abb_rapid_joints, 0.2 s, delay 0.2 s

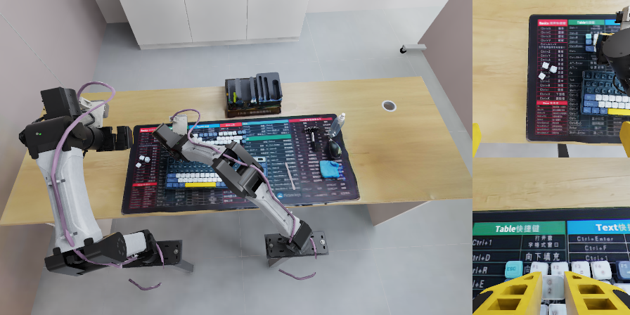R joints 50 140 107 -19 34 38, 448 147 47, 76 4 -65, 2 -100 -4, 16. L joints 13 76 99 -83 5 11, 272 298 321, 49 3 -87, 2 -100 -2, 94. Camera -123 -48 936, 45 -1 -89, -6 -100 -1
T_ROB_R: MoveAbsJ [50.3,139.6,107.2,-18.9,33.7,38.0], vmax, fine, tool0;
T_ROB_R: g_MoveTo 15.5;
T_ROB_L: MoveAbsJ [13.5,76.1,98.6,-83.3,5.1,11.3], vmax, fine, tool0;
T_ROB_L: g_MoveTo 94.3;

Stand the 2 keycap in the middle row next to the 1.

T_ROB_R: MoveAbsJ [50.8,141.0,107.7,-19.1,35.8,38.4], vmax, fine, tool0;
T_ROB_R: g_MoveTo 11.6;
T_ROB_L: g_MoveTo 94.4;
